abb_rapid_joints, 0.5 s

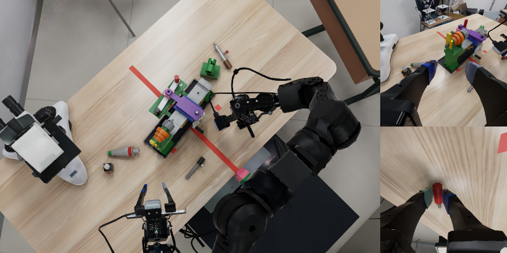R joints 28 30 -69 76 30 17 -65, 197 -142 16, -6 -16 -99, 94 -35 0, 15. L joints 46 -59 -11 93 -30 -30 -36, 215 238 218, 75 -61 -26, -63 -78 0, 44. Camera 67 239 1402, 17 -16 -97, -69 -72 0
T_ROB_R: MoveAbsJ [27.5,30.0,-68.6,75.7,29.9,17.3,-64.8], vmax, fine, tool0;
T_ROB_R: g_MoveTo 14.5;
T_ROB_L: MoveAbsJ [46.4,-59.2,-11.1,93.1,-29.9,-29.9,-36.5], vmax, fine, tool0;
T_ROB_L: g_MoveTo 44.1;

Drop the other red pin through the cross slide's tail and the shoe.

T_ROB_R: MoveAbsJ [27.8,34.5,-66.8,85.0,33.2,16.8,-68.5], vmax, fine, tool0;
T_ROB_R: g_MoveTo 0.0;
T_ROB_L: g_MoveTo 44.0;
